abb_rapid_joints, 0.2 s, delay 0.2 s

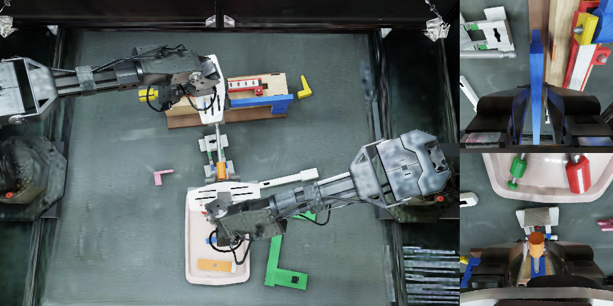R joints 15 29 -1 -34 71 -66, 1 -9 75, 54 6 -84, -10 99 1, 19. L joints 21 23 -3 -4 55 -165, 164 -19 111, 4 -26 -96, 99 11 1, 12. Camera -180 -17 993, 25 -1 -97, 1 -100 1
T_ROB_R: MoveAbsJ [14.7,28.6,-1.3,-34.3,71.1,-66.0], vmax, fine, tool0;
T_ROB_R: g_MoveTo 19.3;
T_ROB_L: MoveAbsJ [20.6,23.0,-3.0,-3.9,55.3,-164.7], vmax, fine, tool0;
T_ROB_L: g_MoveTo 11.8;

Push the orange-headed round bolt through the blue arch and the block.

T_ROB_R: MoveAbsJ [14.9,28.2,-1.1,-34.4,70.9,-65.5], vmax, fine, tool0;
T_ROB_R: g_MoveTo 0.0;
T_ROB_L: MoveAbsJ [21.2,23.4,-3.7,-4.0,55.9,-164.5], vmax, fine, tool0;
T_ROB_L: g_MoveTo 0.0;
